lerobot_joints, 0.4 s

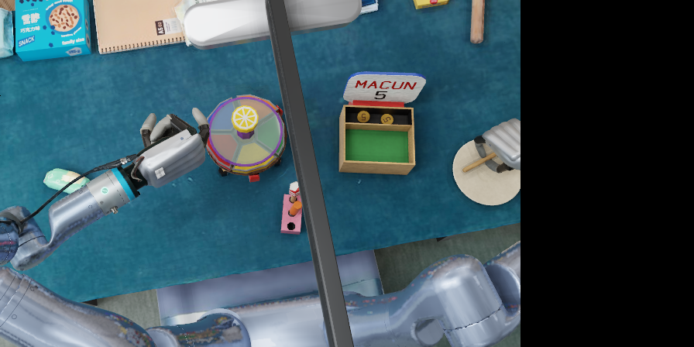R joints 20 -81 -28 -35 -89 74 33, 308 -502 20, -8 24 -97, 95 33 0, 9, tips -8 105 109, -23 112 142, -29 85 92, -45 83 82, -60 78 70. L joints -63 -40 14 -120 105 71 75, 375 130 334, 86 -1 -51, -1 -100 1, 61, tips -1 84 127, 14 134 146, 19 66 66, 34 65 59, 50 71 53. Camera -5 43 1221, 28 -4 -96, -15 -99 0
{"right_j1.pos": 19.6, "right_j2.pos": -80.8, "right_j3.pos": -28.1, "right_j4.pos": -34.7, "right_j5.pos": -88.6, "right_j6.pos": 73.9, "right_j7.pos": 32.5, "right_grip.pos": 9, "right_thumb_x.pos": -7.8, "right_thumb_y.pos": 105.4, "right_thumb_z.pos": 109.5, "right_index_x.pos": -22.7, "right_index_y.pos": 112.5, "right_index_z.pos": 141.9, "right_middle_x.pos": -29.5, "right_middle_y.pos": 84.8, "right_middle_z.pos": 92.0, "right_ring_x.pos": -45.0, "right_ring_y.pos": 82.8, "right_ring_z.pos": 82.1, "right_little_x.pos": -60.0, "right_little_y.pos": 77.9, "right_little_z.pos": 70.3, "left_j1.pos": -62.6, "left_j2.pos": -40.2, "left_j3.pos": 14.0, "left_j4.pos": -119.5, "left_j5.pos": 105.5, "left_j6.pos": 71.2, "left_j7.pos": 75.3, "left_grip.pos": 64, "left_thumb_x.pos": -0.6, "left_thumb_y.pos": 84.3, "left_thumb_z.pos": 127.2, "left_index_x.pos": 14.4, "left_index_y.pos": 134.0, "left_index_z.pos": 146.3, "left_middle_x.pos": 18.7, "left_middle_y.pos": 65.5, "left_middle_z.pos": 66.3, "left_ring_x.pos": 33.8, "left_ring_y.pos": 65.5, "left_ring_z.pos": 59.1, "left_little_x.pos": 49.9, "left_little_y.pos": 71.2, "left_little_z.pos": 53.2}

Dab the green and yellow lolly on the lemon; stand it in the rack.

{"right_j1.pos": 19.6, "right_j2.pos": -80.1, "right_j3.pos": -28.1, "right_j4.pos": -35.4, "right_j5.pos": -88.7, "right_j6.pos": 74.1, "right_j7.pos": 32.4, "right_grip.pos": 0, "right_thumb_x.pos": -7.8, "right_thumb_y.pos": 105.4, "right_thumb_z.pos": 109.5, "right_index_x.pos": -22.7, "right_index_y.pos": 112.5, "right_index_z.pos": 141.9, "right_middle_x.pos": -29.5, "right_middle_y.pos": 84.8, "right_middle_z.pos": 92.1, "right_ring_x.pos": -45.0, "right_ring_y.pos": 82.8, "right_ring_z.pos": 82.0, "right_little_x.pos": -60.0, "right_little_y.pos": 77.9, "right_little_z.pos": 70.3, "left_j1.pos": -62.6, "left_j2.pos": -40.2, "left_j3.pos": 14.0, "left_j4.pos": -119.5, "left_j5.pos": 105.5, "left_j6.pos": 71.2, "left_j7.pos": 75.3, "left_grip.pos": 68, "left_thumb_x.pos": -0.7, "left_thumb_y.pos": 84.8, "left_thumb_z.pos": 126.7, "left_index_x.pos": 14.5, "left_index_y.pos": 133.9, "left_index_z.pos": 146.3, "left_middle_x.pos": 18.7, "left_middle_y.pos": 65.5, "left_middle_z.pos": 66.3, "left_ring_x.pos": 33.8, "left_ring_y.pos": 65.5, "left_ring_z.pos": 59.1, "left_little_x.pos": 49.9, "left_little_y.pos": 71.2, "left_little_z.pos": 53.2}
